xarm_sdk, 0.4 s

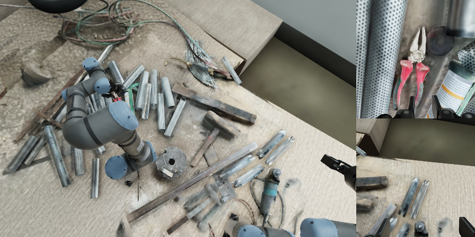R 373 -421 545, 52 1 -86, -1 -100 -1, 87. L 373 636 87, -3 -19 -98, 85 -52 7, 25. Camera 52 37 1258, 29 14 -95, 45 -90 0
right.set_servo_cartesian([373.2, -420.6, 545.0, -179.3, -31.0, -0.8])
right.set_gripper_position(845)
left.set_servo_cartesian([372.7, 635.8, 87.3, 176.0, 10.2, 58.1])
left.set_gripper_position(242)

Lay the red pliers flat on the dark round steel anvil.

left.set_servo_cartesian([371.0, 633.3, 75.5, 175.9, 10.3, 58.1])
